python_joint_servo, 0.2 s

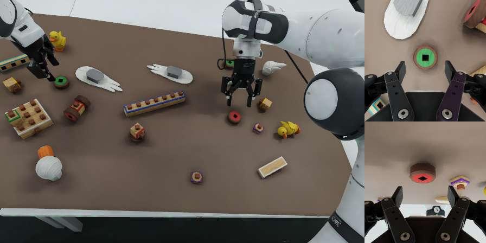R joints 6 37 2 -82 3 77 5, 506 -314 57, -68 -4 -73, 6 -100 0, 74. L joints -10 10 2 -122 -20 133 95, 572 328 66, 3 -25 -97, -100 -8 -1, 67. Camera 8 11 714, 52 -15 -84, -2 -99 16
right.servo_j([0.099, 0.652, 0.043, -1.429, 0.047, 1.343, 0.087])
right.gripper.move(0.074)
left.servo_j([-0.177, 0.173, 0.040, -2.130, -0.351, 2.327, 1.660])
left.gripper.move(0.067)

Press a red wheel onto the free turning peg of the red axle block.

right.servo_j([0.093, 0.725, 0.044, -1.353, 0.071, 1.307, 0.115])
left.gripper.move(0.068)
